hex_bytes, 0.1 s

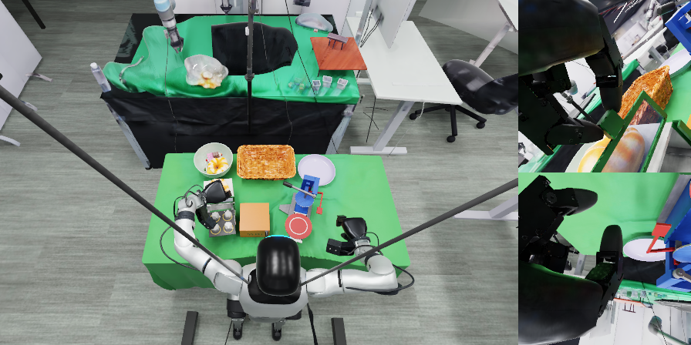R 340 1071 393, -7 96 26, -29 -27 92, 28, tips -3 69 125, 2 105 125, -40 49 63. L -159 1050 537, -5 87 50, -99 1 -12, 20, tips -13 -73 122, -11 -103 121, -51 -47 58. Camera 1265, 1 85 53, 100 -1 0

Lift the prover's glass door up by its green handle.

8638488207BA885824AB58008008008008008008008008008147B67E181C84081CF71800800800800800800800800800
